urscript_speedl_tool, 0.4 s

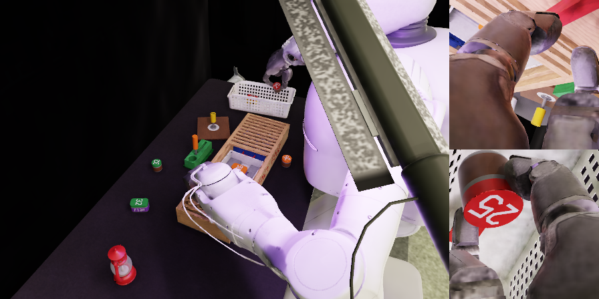R 219 691 1187, 22 93 29, 78 1 -63, 31, tips -48 -75 199, -46 -115 200, -26 -77 96, -5 -81 91, 14 -87 80. L -22 700 631, 21 93 30, -82 0 57, 16, tips -40 83 193, -39 105 192, -22 72 103, -2 75 100, 16 82 88. Camera 804, 0 66 75, 100 -1 0

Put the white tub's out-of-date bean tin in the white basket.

speedl(in_tool([-0.064, 0.005, 0.160, 0.00, 0.00, 0.00]), a=5) # right
rq_move(225) # right
set_thumb([0.000, 0.000, 0.000]) # right
set_index([0.000, 0.000, 0.000]) # right
set_middle([0.000, 0.000, 0.000]) # right
set_ring([0.000, 0.000, 0.000]) # right
set_little([0.000, 0.000, 0.000]) # right
speedl(in_tool([0.000, 0.000, 0.000, 0.00, 0.00, 0.00]), a=5) # left
rq_move(206) # left
set_thumb([0.000, 0.000, 0.000]) # left
set_index([0.000, 0.000, 0.000]) # left
set_middle([0.000, 0.000, 0.000]) # left
set_ring([0.000, 0.000, 0.000]) # left
set_little([0.000, 0.000, 0.000]) # left
